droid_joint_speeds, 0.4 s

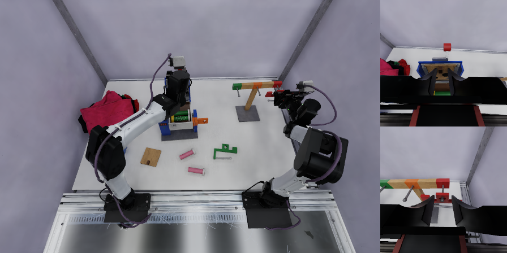R joints -25 94 42 51 -29 3, 451 -418 207, 100 8 1, 8 -100 -5, 46. L joints -38 102 86 -3 -39 -12, 469 71 276, 97 5 -25, 5 -100 1, 30. Camera -114 14 860, 51 1 -86, -1 -100 -2

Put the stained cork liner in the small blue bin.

[-0.10, -0.21, -0.26, 0.04, -0.20, 0.01, 0.46, 0.00, 0.00, -0.01, 0.01, 0.00, 0.00, 0.65]
